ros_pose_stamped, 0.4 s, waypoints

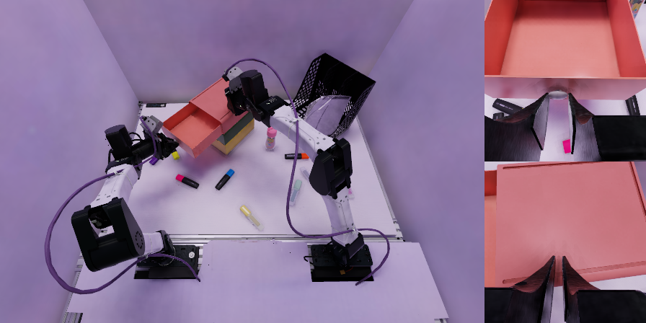R 503 84 246, 68 62 -40, 67 -74 0, 8. L 366 289 196, 74 -62 -27, -64 -77 1, 21. Camera -127 20 854, 52 2 -85, 0 -100 -2
right_pose: {position: {x: 0.5034, y: 0.0840, z: 0.2459}, orientation: {x: -0.781, y: -0.303, z: -0.509, w: 0.196}}
right_gripper: {position: 0.0077}
left_pose: {position: {x: 0.3664, y: 0.2892, z: 0.1963}, orientation: {x: 0.751, y: -0.269, z: 0.565, w: 0.211}}
left_gripper: {position: 0.0212}

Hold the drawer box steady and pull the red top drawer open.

right_pose: {position: {x: 0.4910, y: 0.0773, z: 0.2793}, orientation: {x: -0.775, y: -0.306, z: -0.515, w: 0.200}}
right_gripper: {position: 0.0069}
left_pose: {position: {x: 0.3587, y: 0.2923, z: 0.2002}, orientation: {x: 0.746, y: -0.275, z: 0.567, w: 0.214}}
left_gripper: {position: 0.0000}
